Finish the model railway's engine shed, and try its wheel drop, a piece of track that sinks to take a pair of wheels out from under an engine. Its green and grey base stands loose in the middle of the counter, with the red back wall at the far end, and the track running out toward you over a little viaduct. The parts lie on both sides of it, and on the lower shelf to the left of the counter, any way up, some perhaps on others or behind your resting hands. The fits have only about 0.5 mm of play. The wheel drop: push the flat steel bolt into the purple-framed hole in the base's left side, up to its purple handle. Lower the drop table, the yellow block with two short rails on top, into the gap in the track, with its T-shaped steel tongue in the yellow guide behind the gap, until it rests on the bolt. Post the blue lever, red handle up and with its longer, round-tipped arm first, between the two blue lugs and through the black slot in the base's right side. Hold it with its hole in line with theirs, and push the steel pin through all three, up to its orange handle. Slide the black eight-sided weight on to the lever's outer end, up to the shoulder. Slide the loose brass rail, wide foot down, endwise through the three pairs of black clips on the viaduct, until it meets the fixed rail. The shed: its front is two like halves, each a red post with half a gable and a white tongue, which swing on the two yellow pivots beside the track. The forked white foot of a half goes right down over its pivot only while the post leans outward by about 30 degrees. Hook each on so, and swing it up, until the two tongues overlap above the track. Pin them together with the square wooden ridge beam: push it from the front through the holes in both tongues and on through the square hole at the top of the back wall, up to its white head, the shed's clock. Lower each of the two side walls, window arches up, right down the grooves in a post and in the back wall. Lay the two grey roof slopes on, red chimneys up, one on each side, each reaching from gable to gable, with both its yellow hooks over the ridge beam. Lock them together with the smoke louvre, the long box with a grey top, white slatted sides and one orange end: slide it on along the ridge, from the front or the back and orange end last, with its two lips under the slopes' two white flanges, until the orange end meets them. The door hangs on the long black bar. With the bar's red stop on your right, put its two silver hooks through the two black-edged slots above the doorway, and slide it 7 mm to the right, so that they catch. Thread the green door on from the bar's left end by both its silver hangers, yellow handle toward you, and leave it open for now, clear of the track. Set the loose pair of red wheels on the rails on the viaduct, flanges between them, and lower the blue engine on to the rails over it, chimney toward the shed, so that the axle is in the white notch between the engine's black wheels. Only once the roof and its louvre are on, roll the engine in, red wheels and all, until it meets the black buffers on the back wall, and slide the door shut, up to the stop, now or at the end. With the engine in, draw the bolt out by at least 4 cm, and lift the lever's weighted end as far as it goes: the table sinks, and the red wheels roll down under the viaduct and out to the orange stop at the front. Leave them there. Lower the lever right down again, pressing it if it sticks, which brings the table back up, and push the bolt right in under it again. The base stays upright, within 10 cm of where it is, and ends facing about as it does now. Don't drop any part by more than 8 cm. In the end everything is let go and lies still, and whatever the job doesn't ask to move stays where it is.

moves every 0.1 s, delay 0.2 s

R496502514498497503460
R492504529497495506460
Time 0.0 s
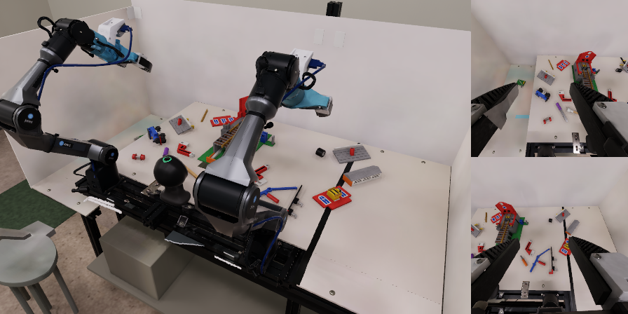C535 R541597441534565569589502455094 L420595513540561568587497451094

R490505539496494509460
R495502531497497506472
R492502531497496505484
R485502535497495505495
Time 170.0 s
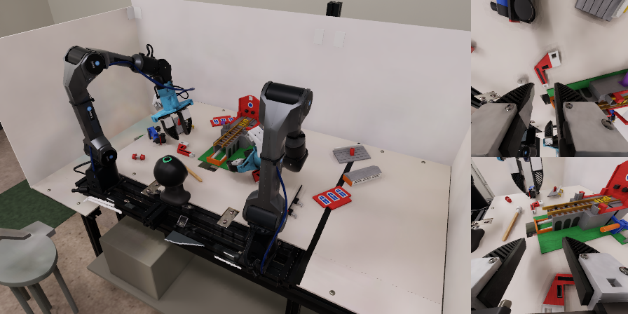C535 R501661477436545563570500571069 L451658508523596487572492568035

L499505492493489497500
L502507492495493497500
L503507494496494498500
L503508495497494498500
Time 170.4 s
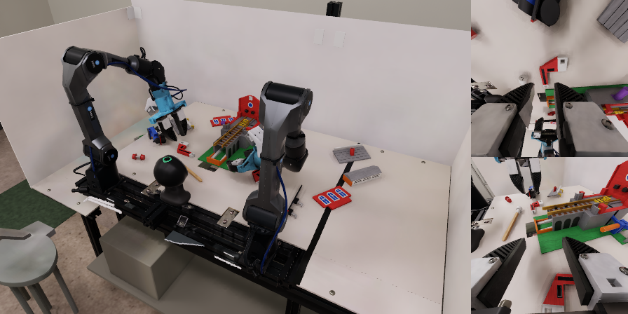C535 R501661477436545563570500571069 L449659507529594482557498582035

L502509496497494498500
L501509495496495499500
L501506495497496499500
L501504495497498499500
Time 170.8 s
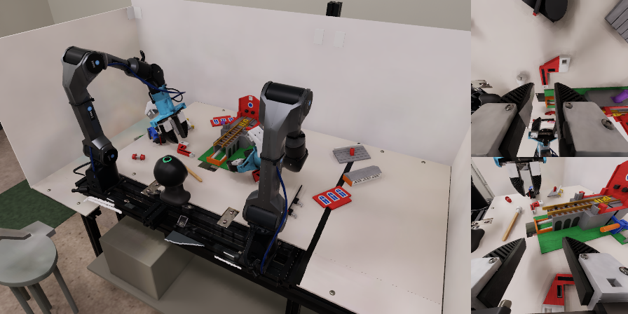C535 R501661477436545563570500571069 L450661506532593482553498585035

L500503496497498500500
L500502496
L500502496
L500502496
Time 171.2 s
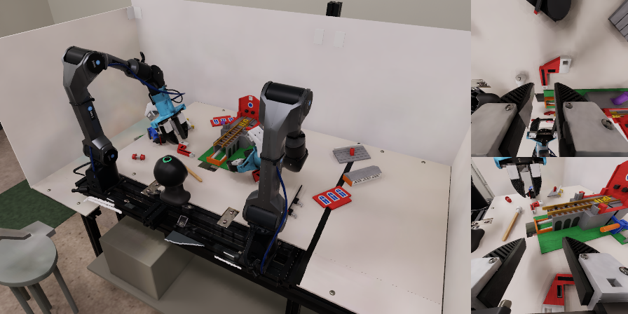C535 R501661477436545563570500571069 L450662506533593482552498586035

L500502497
L500502497
L500501498
hold
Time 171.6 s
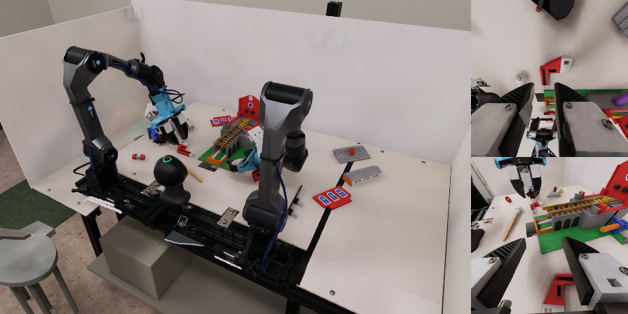C535 R501661477436545563570500571069 L450662506533593481551499586035

hold
hold
L503508498
L506515496
L506517496
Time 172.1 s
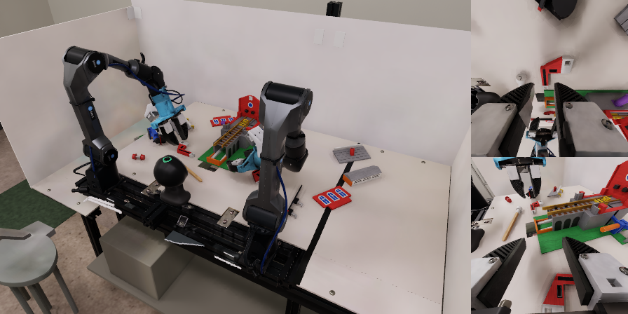C535 R501661477436545563570500571069 L450662505533592481551500586035

L507515496
L507512497
L506510497
L505509497
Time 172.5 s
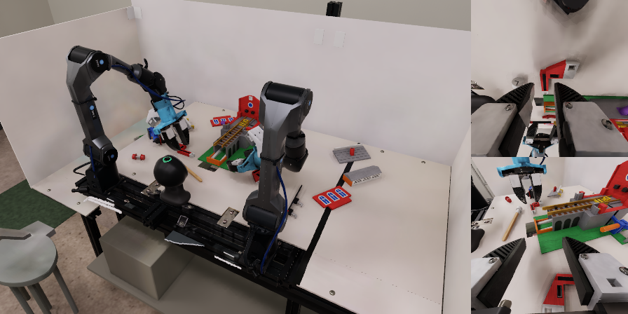C535 R501661477436545563570500571069 L451668505533592481549501587035

L504506498
L504505498
L504506498
L504507497
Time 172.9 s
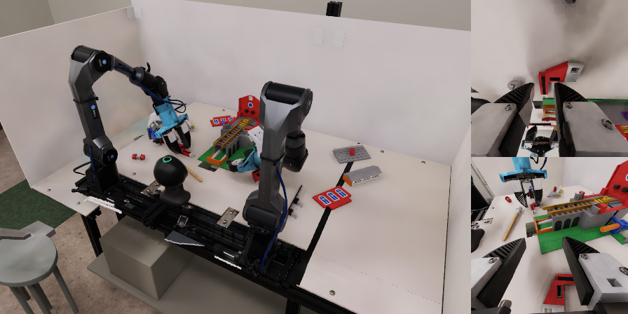C535 R501661477436545563570500571069 L452671504533592481548501588035

L503506497
L503503498
L502501499
hold
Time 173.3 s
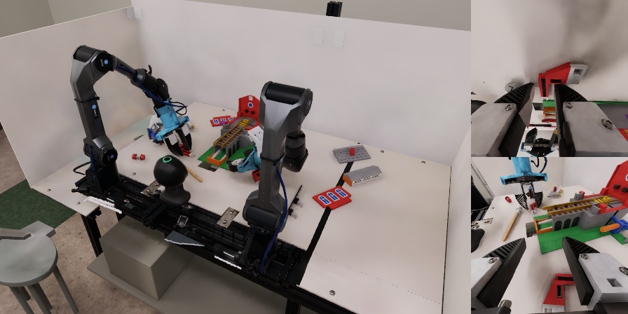C535 R501661477436545563570500571069 L453673503533592480549501587035

hold
hold
hold
hold
hold
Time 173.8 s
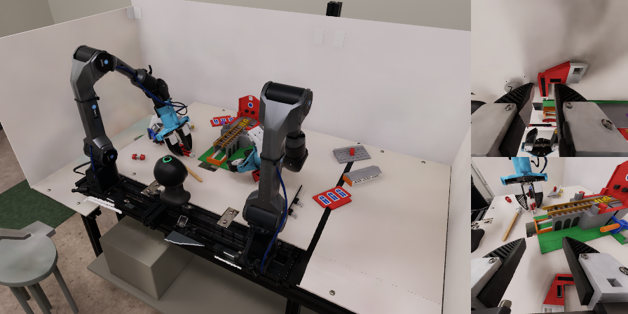C535 R501661477436545563570500571069 L453673503533592481549501587035

hold
L500501499500500499465
L500501499500500499465
L499500499500500500479
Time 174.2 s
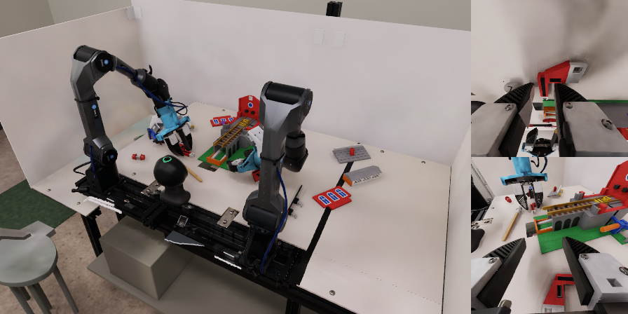C535 R501661477436545563570500571069 L453673503533592481550500587035

L498501500500500500485
L499501500500500500485
L499501500500500500485
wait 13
L498495500
L498490500
L498481500
L499471501
L500474502
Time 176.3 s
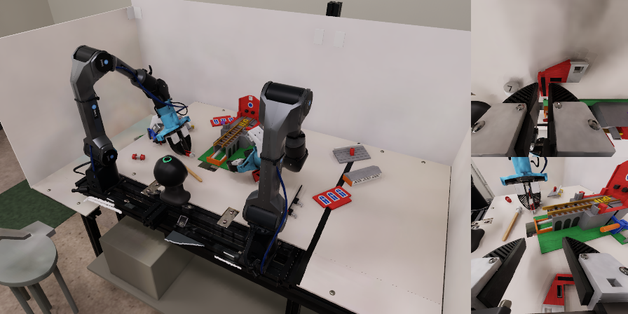C535 R501661477436545563570500571069 L454673503534592480550500586016

L501481502
L501488502
L501490502
L501490502
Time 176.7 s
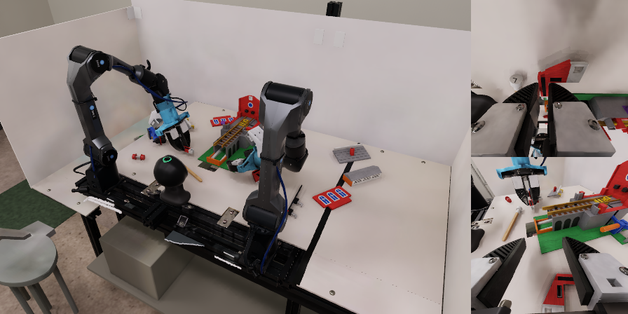C535 R501661477436545563570500571069 L453668503533592480550501587016

L501490502
L501492502
L500495501
L500498501
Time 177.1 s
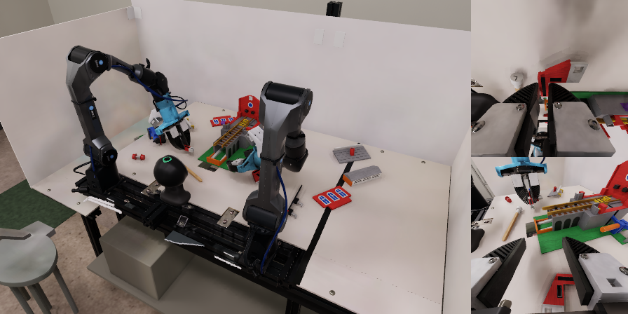C535 R501661477436545563570500571069 L454666503534592481550500586016

hold
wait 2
R507494511505500494500 L503498510507503498490
R514488522511501488500 L506496519514507495490
R521482531516501483500 L509495527520510493490
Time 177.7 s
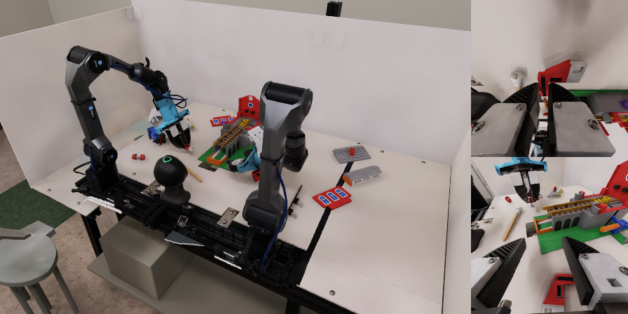C535 R501661477436545563570500571069 L454665503534592481550499586016

R524478535518502481500 L511494532523512493490
R524474535518503480500 L511494532524512493490
R523472534518503480500 L511494530524512494490
R523469533518503481500 L512494528524511494490
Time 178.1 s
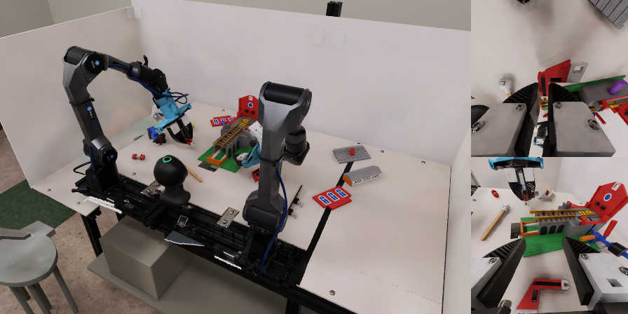C535 R507656485444544570569478569069 L456664510539592494558481579016

R523467531517503481500 L512495526523511495490
R516474522512503486500 L508497518516507497490
R515473521512503486500 L509496518516507497490
R516469522513503485500 L510495519519508497490
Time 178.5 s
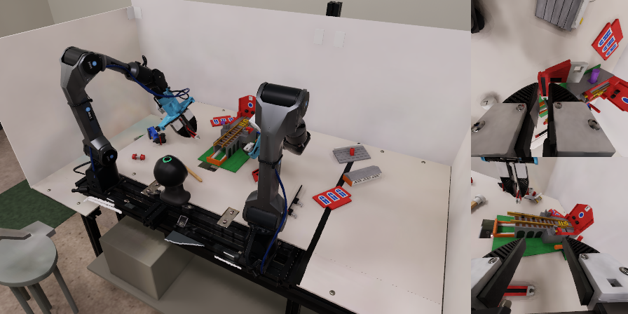C535 R514648495454541579564453561069 L459661519544589511565460564016

R513474518510503488500 L508496515515506497490
R508482511507502493500 L509494516517506497490
R503490506503501497500 L511492518519507497490
R502493504 L513490521523508498490
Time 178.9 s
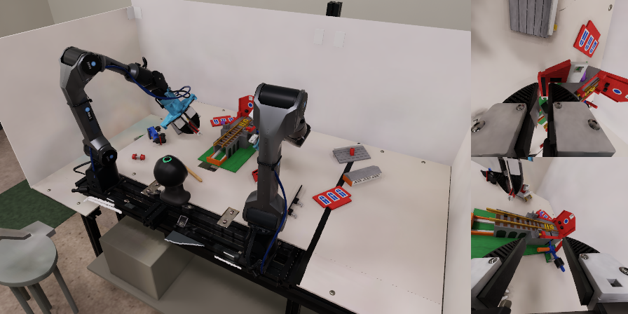C535 R518642500461538584558439554069 L461660524547586521568449553016

R501493503 L513489522525508498490
R501494503 L512488520526508499490
R501495502 L512487519526507500490
R500496502 L512485517526506500490
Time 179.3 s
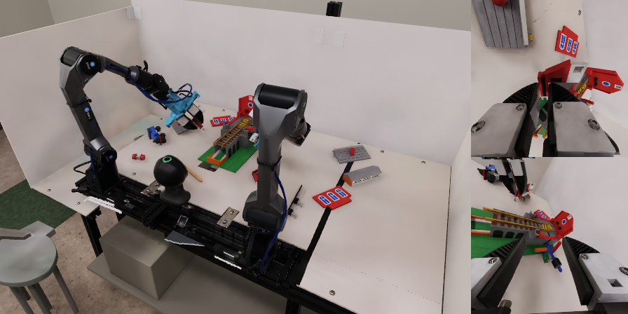C535 R519641501462537585557437553069 L465658530552579534571438535016

R500498501 L512484516526506501490
L512483513526506501490
L512482511526506502490
L514481507526506502490
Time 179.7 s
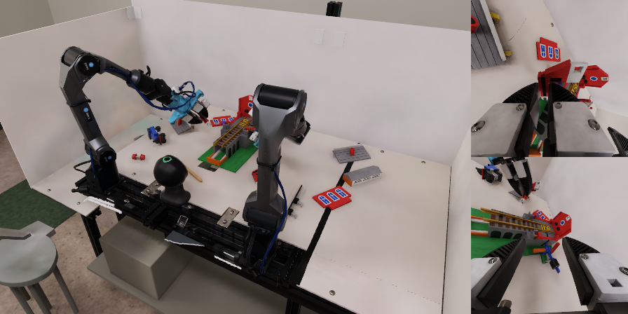C535 R519640502463536585557436552069 L470653535556566550573432509016

L516480504526506503490
L518480499526506504490
L519480496526505505490
L519483491523505505490
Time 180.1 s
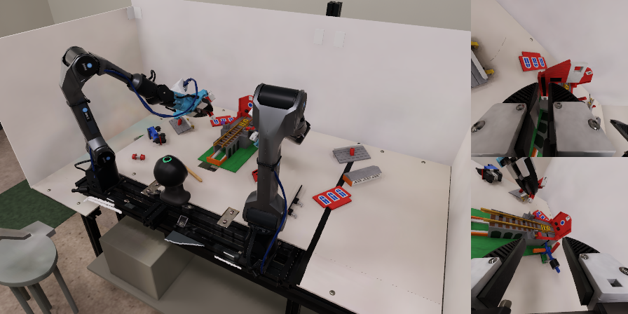C535 R519640502463536585557436552069 L475646536560551562574434483016

L516486490519503505490
L513490490515502504490
L510493492512502504490
L506500496509501503490
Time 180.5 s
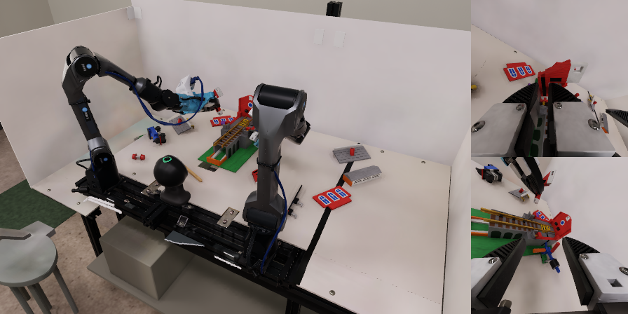C535 R519640502463536585557436552069 L482640533563539567574442465016

L504506498506500502490
L502510500505499501490
L501512500504499501490
L501512499504500501490
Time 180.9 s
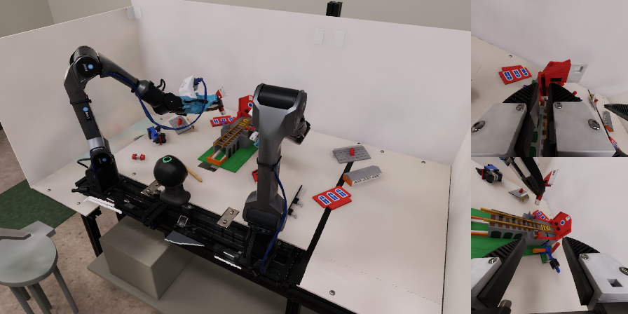C535 R519640502463536585557436552069 L485638531564535569574447458016

L501511499503500501490
L501510499503500501490
L500507499503500501490
L499504500503500501490
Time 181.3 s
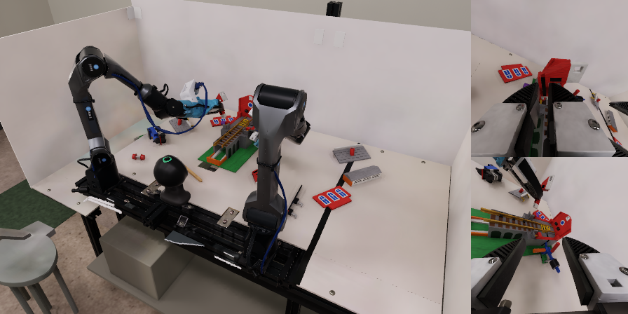C535 R519640502463536585557436552069 L486641530563534569574448458016

L499503500503500501490
L499503500
L499503500
L499503500
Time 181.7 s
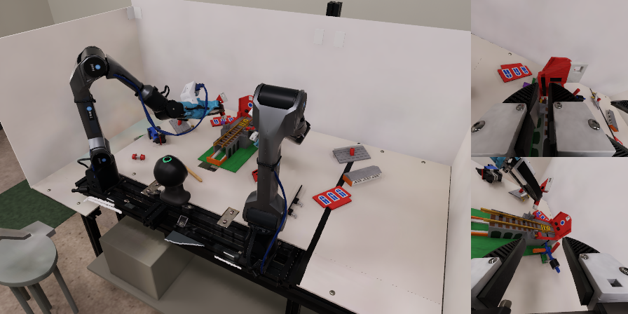C535 R519640502463536585557436552069 L486642530564534569574448457016

L499502500
hold
hold
hold
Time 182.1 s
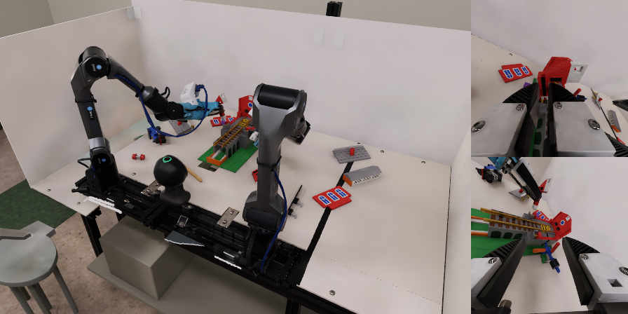C535 R519640502463536585557436552069 L486643530563533570574449457016

hold
L500505499
L500508498
L500507498
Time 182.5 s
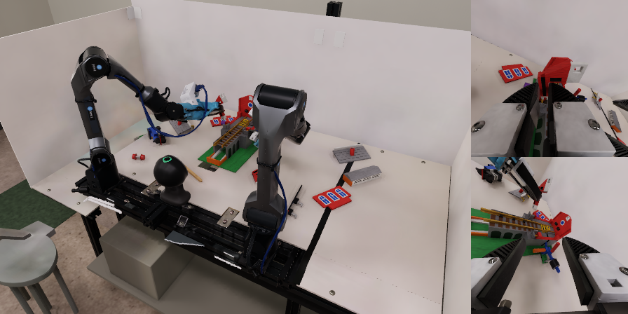C535 R519640502463536585557436552069 L486643530563532570575450456016

L500505498
L500504499
L500504500
L500504500
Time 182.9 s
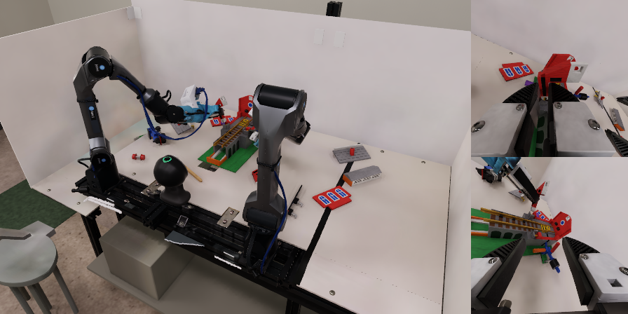C535 R519640502463536585557436552069 L485645530563533570575451456016

L500503500
L500502500
L500503500
L500504500
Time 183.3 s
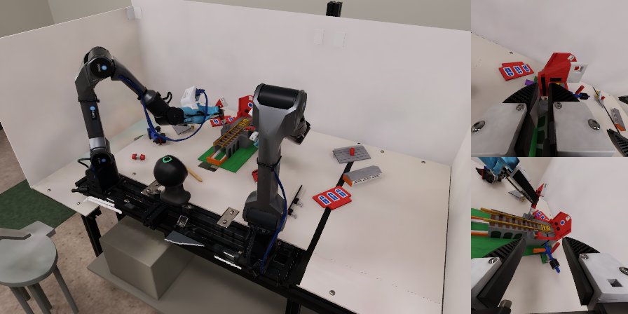C535 R519640502463536585557436552069 L486646530563532571575451456016

L500504500
L500503501
L500503501
L500503502
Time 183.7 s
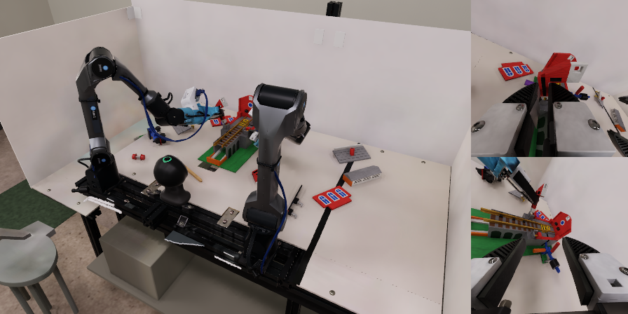C535 R519640502463536585557436552069 L486647530563532571575450455016

L500503502
L500503502
L499502502
L499502501
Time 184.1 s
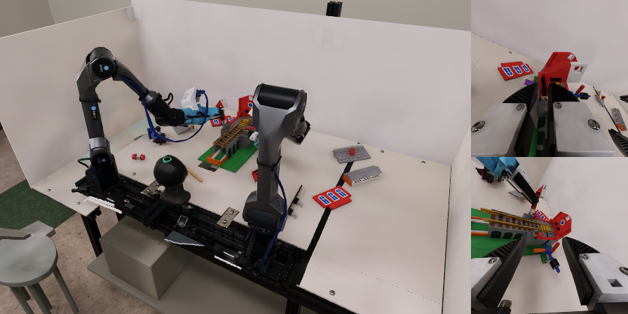C535 R519640502463536585557436552069 L486647530564532570575451455016

L499502501
L499502501
L499502501
L499501501
hold
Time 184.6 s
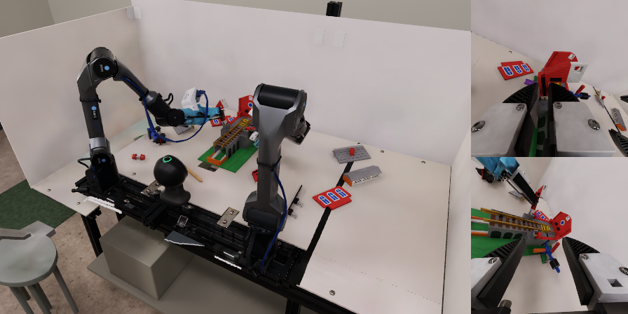C535 R519640502463536585557436552069 L486648530563532570574450455015

hold
L499502500499500501490
L499502500
L499502500
L500502501
L501502501
